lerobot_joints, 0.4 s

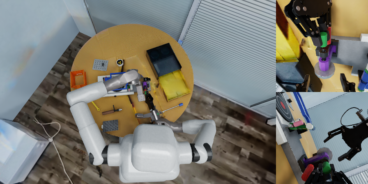R joints 33 34 -100 -101 -2 42 -66, 401 -19 92, 95 30 10, 2 -37 93, 17. L joints -95 26 102 -90 14 -17 -58, 480 1 133, 27 -24 -93, -6 96 -27, 69. Camera 38 52 1227, 31 -1 -95, -2 -100 0
{"right_j1.pos": 33.1, "right_j2.pos": 34.5, "right_j3.pos": -100.1, "right_j4.pos": -101.5, "right_j5.pos": -2.1, "right_j6.pos": 42.0, "right_j7.pos": -66.0, "right_grip.pos": 24, "left_j1.pos": -95.0, "left_j2.pos": 25.7, "left_j3.pos": 102.2, "left_j4.pos": -90.1, "left_j5.pos": 14.5, "left_j6.pos": -16.6, "left_j7.pos": -58.3, "left_grip.pos": 98}

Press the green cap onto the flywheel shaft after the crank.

{"right_j1.pos": 33.1, "right_j2.pos": 34.4, "right_j3.pos": -100.1, "right_j4.pos": -101.2, "right_j5.pos": -2.0, "right_j6.pos": 41.8, "right_j7.pos": -66.0, "right_grip.pos": 0, "left_j1.pos": -96.6, "left_j2.pos": 12.7, "left_j3.pos": 104.9, "left_j4.pos": -81.1, "left_j5.pos": 12.4, "left_j6.pos": -14.7, "left_j7.pos": -70.0, "left_grip.pos": 99}
